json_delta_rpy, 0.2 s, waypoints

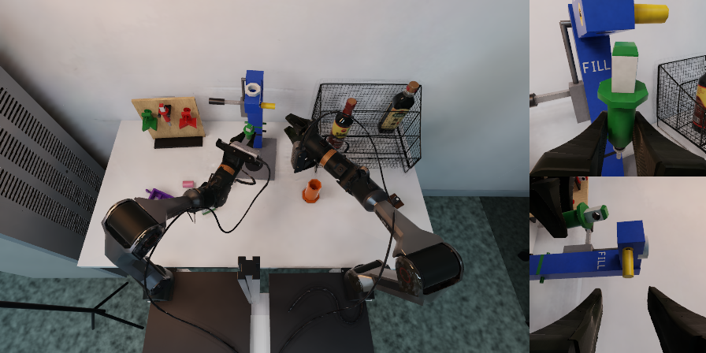R 369 -82 341, 76 65 -4, 6 -1 100, 43. L 397 32 255, 91 -42 -1, -42 -90 -12, 20. Camera -110 0 965, 46 -2 -89, 0 -100 2

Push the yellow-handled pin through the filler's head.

{"right": {"position": {"x": 17.7, "y": 7.6, "z": 6.1}, "rotation": {"roll": 0.3, "pitch": -4.2, "yaw": 10.2}}, "left": {"position": {"x": 12.0, "y": -1.7, "z": -6.5}, "rotation": {"roll": -4.0, "pitch": 3.5, "yaw": 7.2}, "grip": 0.07}}
